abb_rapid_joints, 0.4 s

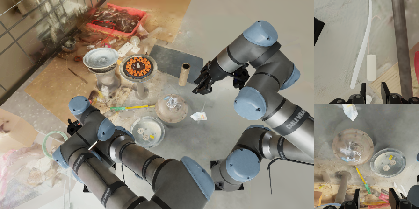R joints -41 -52 -119 -78 100 155, 272 -126 363, 11 39 -91, -97 26 0, 45. L joints -41 -37 -159 -74 90 290, 191 325 53, 0 0 -100, 87 49 0, 26. Camera -181 44 973, 52 -2 -85, -1 -100 1
T_ROB_R: MoveAbsJ [-41.4,-51.7,-118.7,-77.7,100.3,155.3], vmax, fine, tool0;
T_ROB_R: g_MoveTo 45.2;
T_ROB_L: MoveAbsJ [-40.7,-37.4,-158.7,-74.1,90.1,289.6], vmax, fine, tool0;
T_ROB_L: g_MoveTo 25.6;

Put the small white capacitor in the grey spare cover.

T_ROB_R: g_MoveTo 45.1;
T_ROB_L: MoveAbsJ [-39.6,-42.5,-163.8,-63.7,90.1,290.5], vmax, fine, tool0;
T_ROB_L: g_MoveTo 25.2;
